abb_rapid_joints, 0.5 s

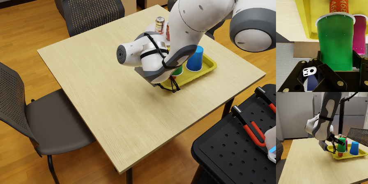R joints 48 43 -27 -107 -38 112 135, 551 35 133, -1 -85 -52, 100 1 -3, 67. Camera 2 669 836, 53 -40 -75, -61 -79 -1
MoveAbsJ [48.4,42.8,-27.2,-106.9,-38.0,111.5,134.8], vmax, fine, tool0;
g_MoveTo 66.7;

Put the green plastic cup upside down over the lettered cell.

MoveAbsJ [46.7,52.3,-26.1,-100.8,-36.6,113.0,138.1], vmax, fine, tool0;
g_MoveTo 66.3;
